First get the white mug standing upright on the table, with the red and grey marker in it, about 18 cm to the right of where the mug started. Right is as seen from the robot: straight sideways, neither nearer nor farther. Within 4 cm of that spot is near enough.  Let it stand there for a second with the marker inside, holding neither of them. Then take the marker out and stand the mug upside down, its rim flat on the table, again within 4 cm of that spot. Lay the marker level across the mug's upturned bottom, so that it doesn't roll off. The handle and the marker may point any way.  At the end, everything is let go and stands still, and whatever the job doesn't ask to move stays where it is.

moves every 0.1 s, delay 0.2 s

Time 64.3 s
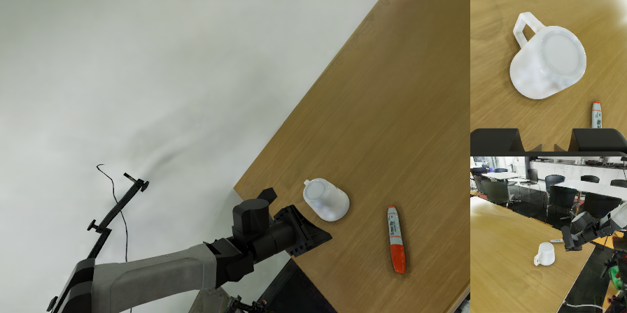C527 R455626318548574547588457479014

R544461485516509505510
R548465480516511506500
R538470491512507501500
R533479493510506502500
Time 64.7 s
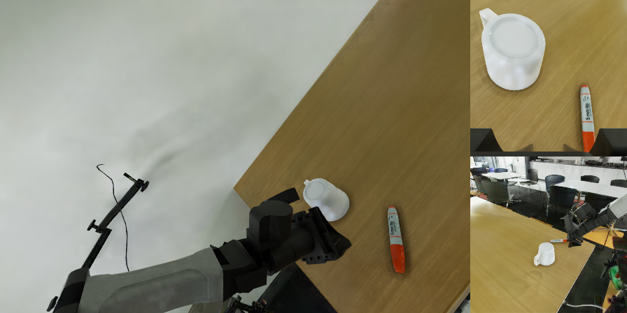C527 R463621311542575551590474464037

R528488492508505504500
R530489490508505504500
R530486490506505499500
R529483492505504497500
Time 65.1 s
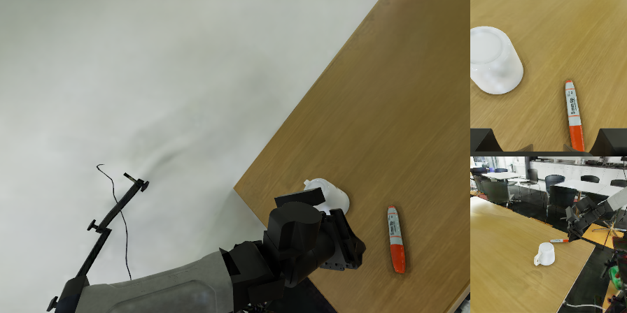C527 R468621307536575556590490457037

R527483495504503497500
R527485495503503497500
R527486492502504496500
R526486492502504496500
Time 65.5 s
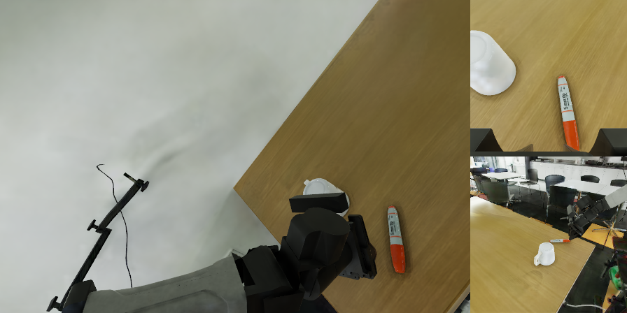C527 R471621305532574559588498453037

R526486492502504496500
R527486492501503495500
R527486492501503495500
R525486494500502493500
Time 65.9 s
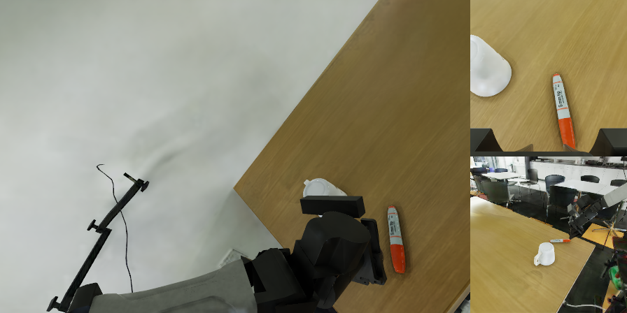C527 R473621303530574560587505451037

R523485496499502492500
R521486497499502491500
R521486497498501491500
R520486497498501491500
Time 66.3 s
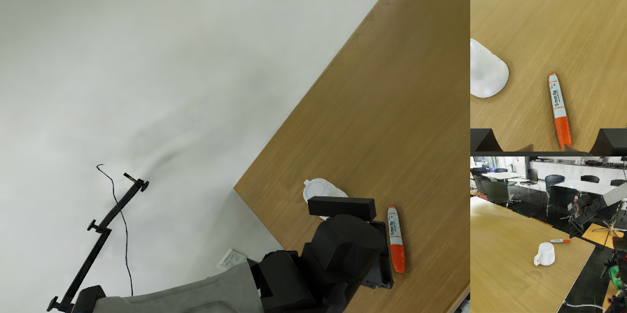C527 R474621302529574561586507450037

R521486497498501491500
R518488497498501492500
R514492496498501493500
R508496495498501496500
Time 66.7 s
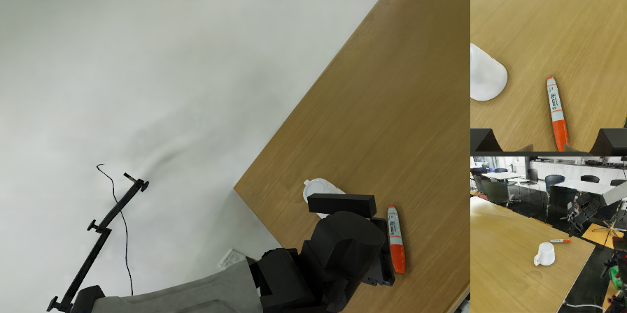C527 R477619303532572561586504450037

R504498496
R502498499
R501497500
R501497501
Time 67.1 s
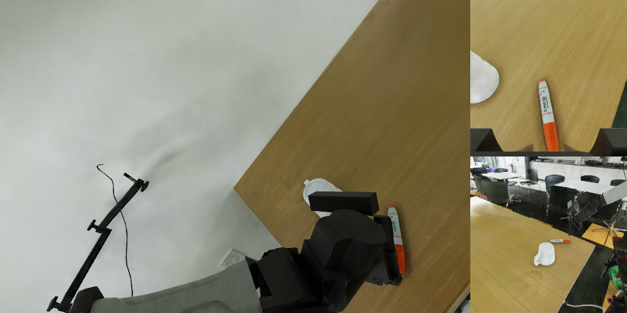C527 R479618302535573559586500449037

R500497501
R500498501
hold
hold
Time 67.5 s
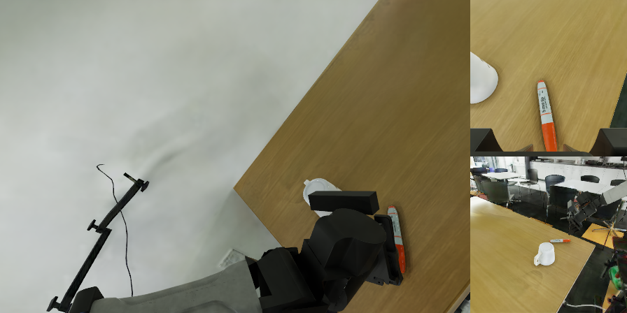C527 R479618302535572559586500449037

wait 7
R504510509500495500500
R509521518500490500500
R511531523500487500500
R503537519499487502500
R497537518499489503500
R497530519500491502500
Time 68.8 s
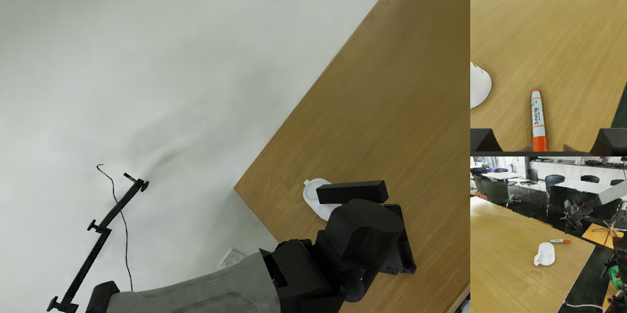C527 R485622305533571562589498455037

R498524518500492501500
R497522516500493501500
R496518513500495502500
R495519511500496502500
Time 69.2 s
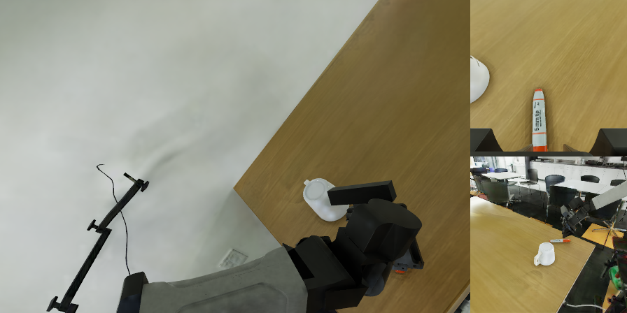C527 R486628308529571564592498461037

R494519510500497502500
R493521510500497502500
R494522511499497502500
R493523511499497503500
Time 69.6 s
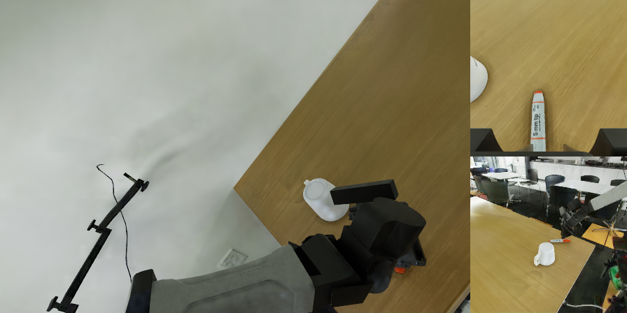C527 R486630309528571564592498461037

R494520510499498502500
R494517508
R494514507
R493515506499498502500
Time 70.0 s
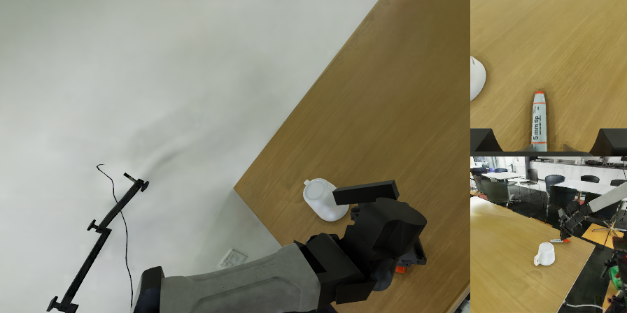C527 R486632310527571565593498462037

R493515506499498503500
R493515506499498503500
R494513505
R495509503
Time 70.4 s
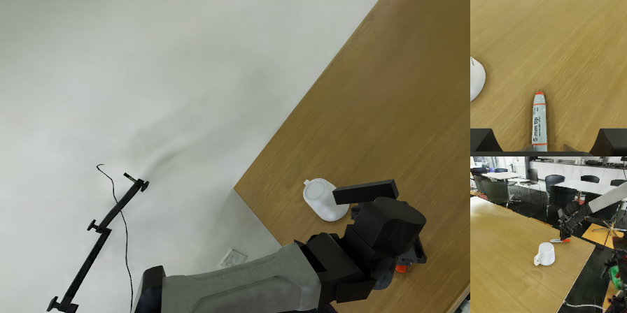C527 R486633311527572565593499463037

R498502501
hold
hold
R499500500500500500463
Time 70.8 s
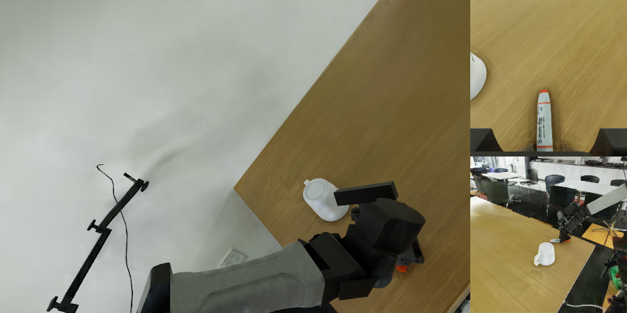C527 R485635312525572564593500464037

R499500500500500500463
R499500500500500500478
R500500500500500500482
R500500500500500500482
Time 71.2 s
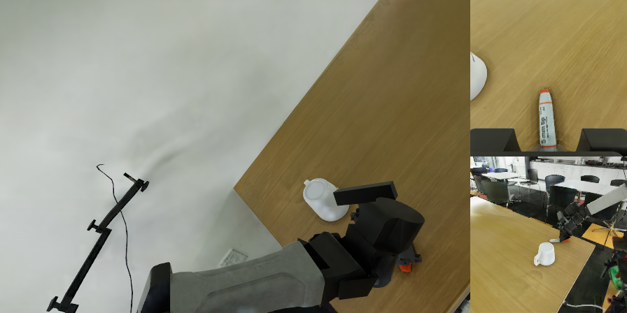C527 R485635312525572564593500464018

R500500500500500500483
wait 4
R500477500
R500453500
R502431501
R510409503503500493490
R518415507505500489490
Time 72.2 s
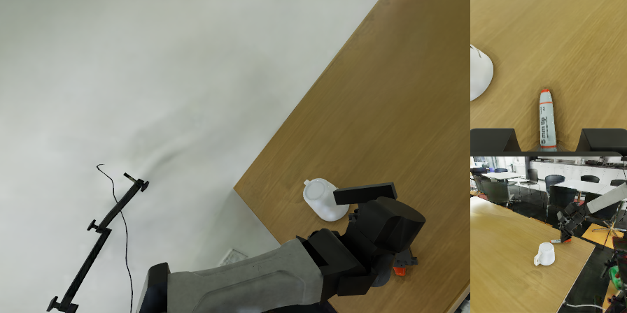C527 R480634310517577562593508464018

R515412513505501487490
R503417516504501491490
R489437525502503495490
R486450533502504494490
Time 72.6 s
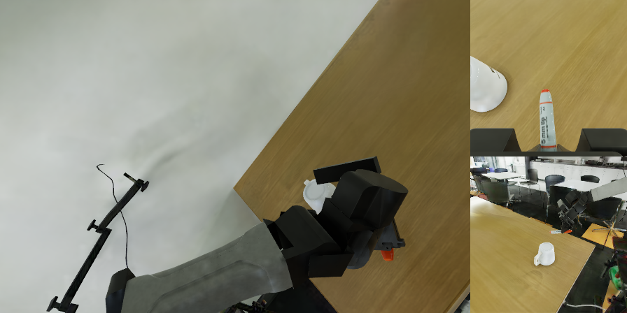C527 R482614313520575563593505465018

R485462531502506495490
R483472529502507496490
R479480525501509498490
R479485520500509499490
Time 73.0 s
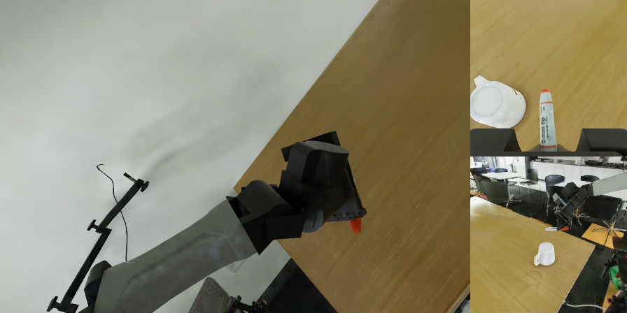C527 R477605326523573565594501466018

R477486522500509499490
R477484524501509499490
R480482522501509498490
R480482523501509498490
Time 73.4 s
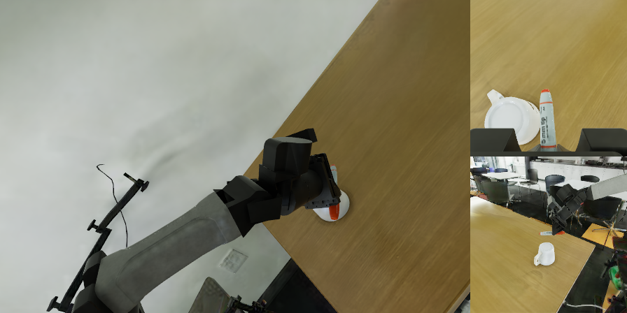C527 R469607336525574563593501462018

R481483522501509498490
R482484520502509498490
R489484511502508498490
R494491503501507499490
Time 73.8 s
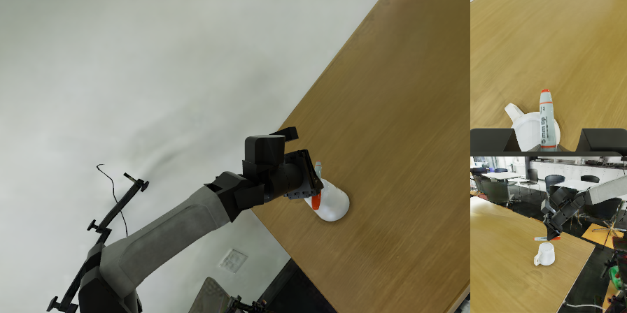C527 R462607346528574562591500459018

R499496498501507498490
R500501496501506498490
R497504496500505500490
R496503497500504500490
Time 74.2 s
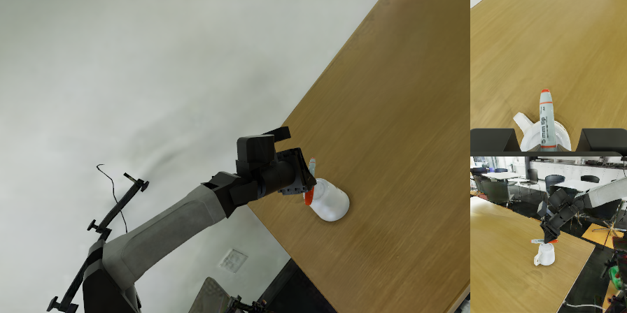C527 R461609349531573561590499456018

R497501498501504500490
R497505496500503500490
R497507494500503501490
R498508494500503501490
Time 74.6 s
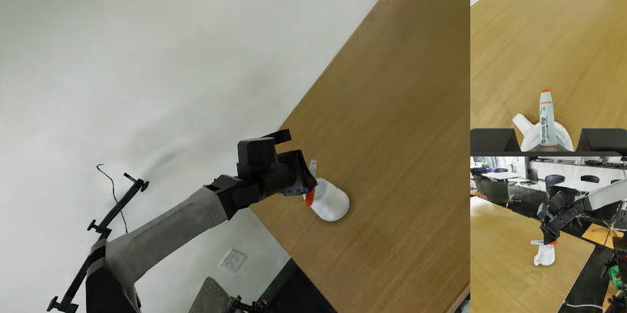C527 R460610350531572562590499456018

R498509494499503501490
R498508494499503501490
R498507494499503501490
R497507493499503501490
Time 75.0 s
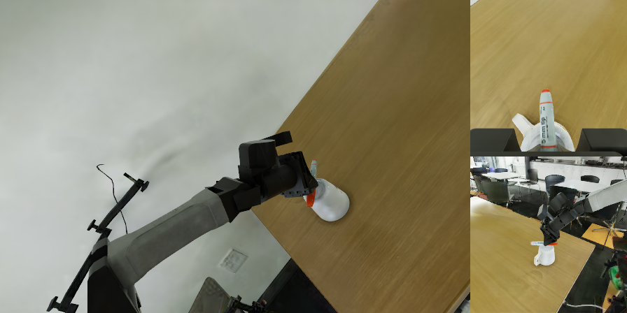C527 R461611350532571562590499456018

R497507493499503502490
R497506493498503502490
R498504494499503501490
R498503495
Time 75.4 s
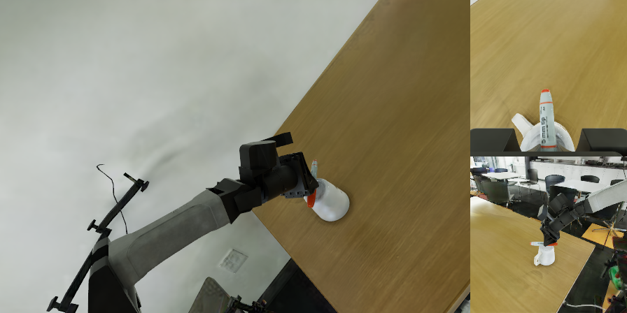C527 R460612350532572562590499455018

R499501496
R500497498
R500497498
R500497498
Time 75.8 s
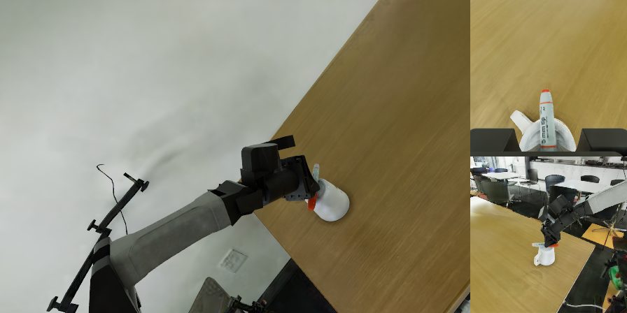C527 R460613349532572561589499454018

R500498498
R500497498
R500498499
R501498499
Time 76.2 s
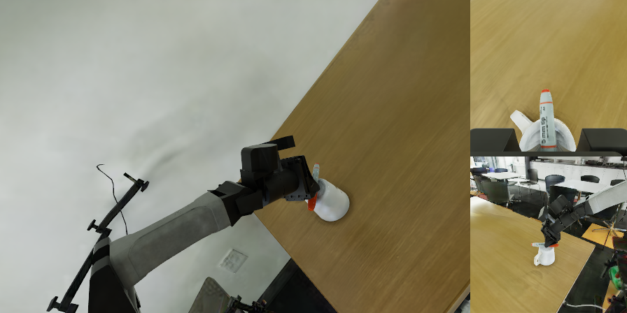C527 R460613348533572561589499454018

R501498500
R500498500
R500497500
R501498500500500500514
R501498500
R501498501
R501498501500500500487
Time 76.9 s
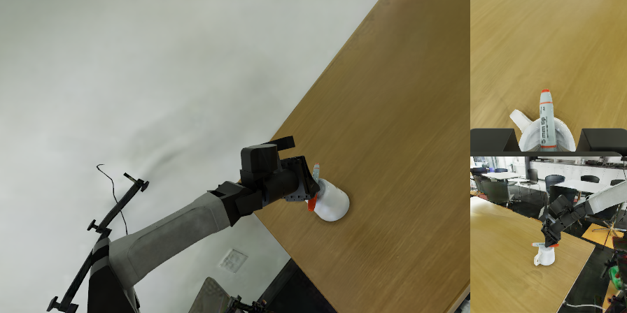C527 R459613348532573560588499453033

R501498501501499500488
R500497503
R500498503
R500498503
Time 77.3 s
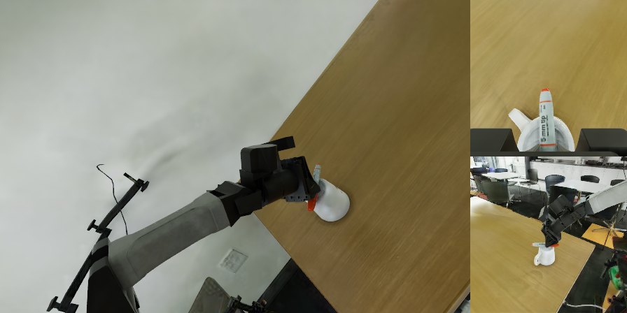C527 R460613347534573559588498452020

R500498503
R500497503501499500509
R501497502501499500509
R502483501
R503470500
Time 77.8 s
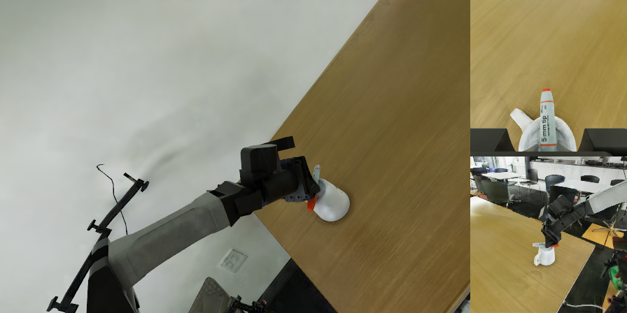C527 R459613348532573560589500454030

R497458489501501498521
R492447478503501495522
R491451474504500495511
R492467473502501496500
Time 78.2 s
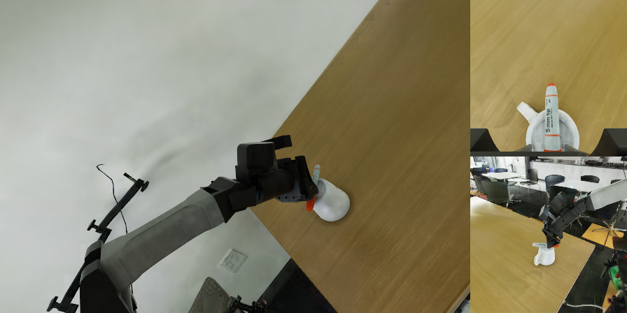C527 R456606345530575559589501454054

R494490476
R492506479497500502500
R492508482496500502500
R494502484
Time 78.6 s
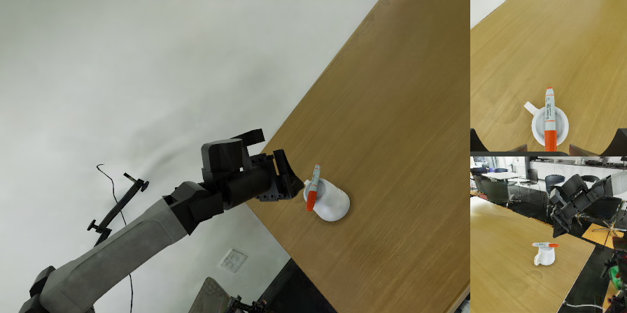C527 R454595340533571562589499454052

R496496486
R497494486
R497496485
R497499485
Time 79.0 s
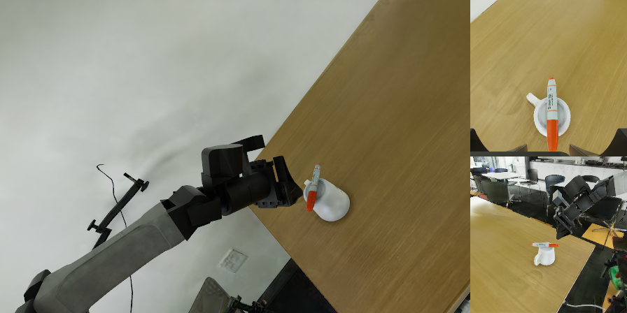C527 R452594337532572562589500454052

R498502488
R498504491
R499505492
R499505492
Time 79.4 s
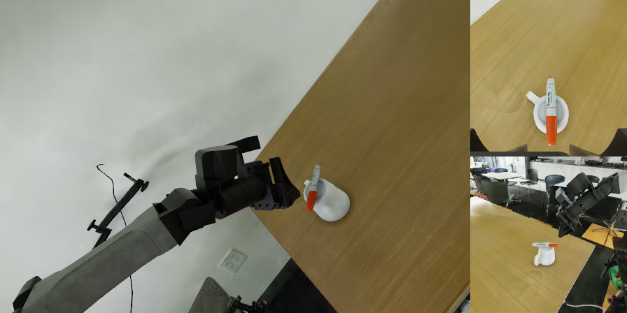C527 R452593336532572562589500454052

R499504492
R499504492
R500503494
R501500496
R501499498
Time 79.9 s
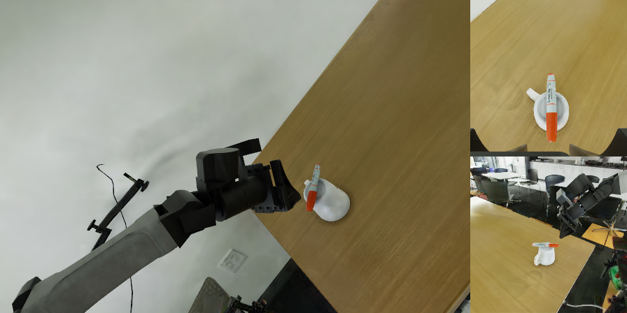C527 R451594334532573561589500454052

hold
hold
hold
R501501499
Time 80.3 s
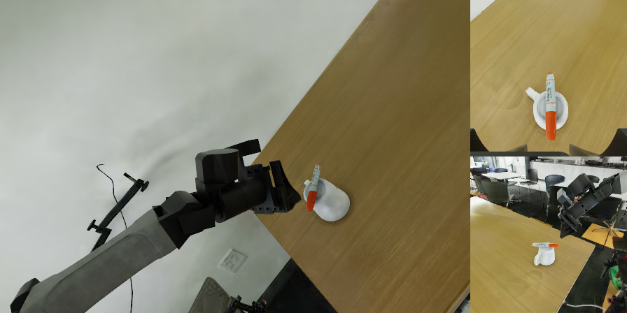C527 R451593334532573561589499454052

hold
hold
hold
hold
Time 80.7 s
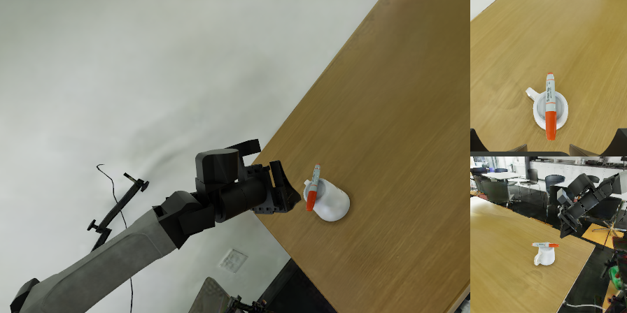C527 R451593334532573561589499454052

hold
hold
hold
hold
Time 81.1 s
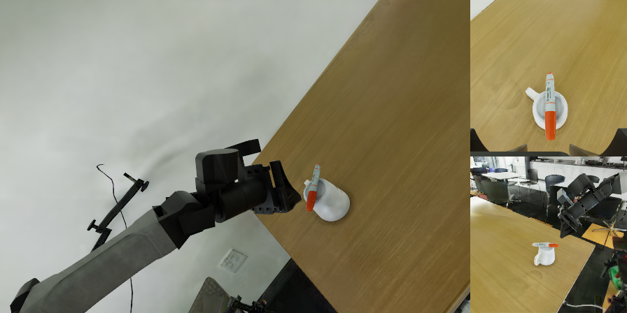C527 R451593334532573561589499454052

hold
hold
hold
hold
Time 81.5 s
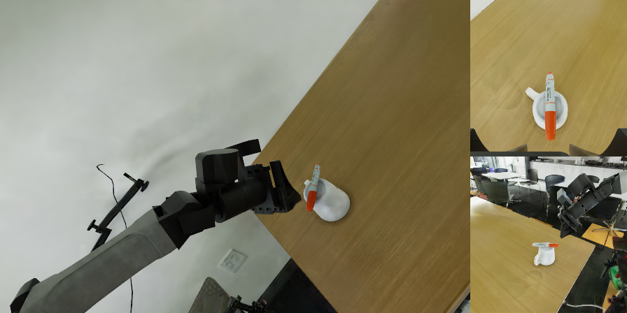C527 R451593334532573561589499454052

done
